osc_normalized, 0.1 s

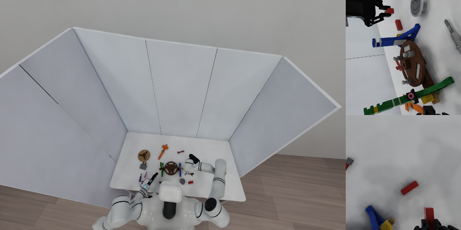R 303 -161 77, 12 -10 -99, -67 -74 -1, 14. L 290 131 84, 80 -45 -39, -26 32 -91, 0. Camera -51 -41 1334, 63 2 -77, 2 -100 -2

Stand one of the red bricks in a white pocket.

[-0.019, 0.081, 0.058, -0.001, 0.007, 0.052, 1.00, 0.000, -0.003, -0.002, 0.000, 0.000, 0.000, 1.00]
